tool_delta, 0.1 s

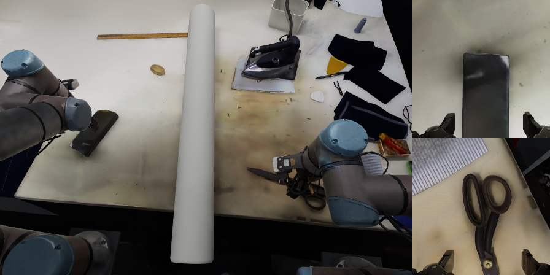R 248 713 184, 0 100 0, -54 0 -84, 87. L -464 703 389, 0 100 0, -89 0 45, 88. Camera 773, -4 90 42, 100 5 0

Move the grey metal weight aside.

R500500500500500500501 L501499505500500500500
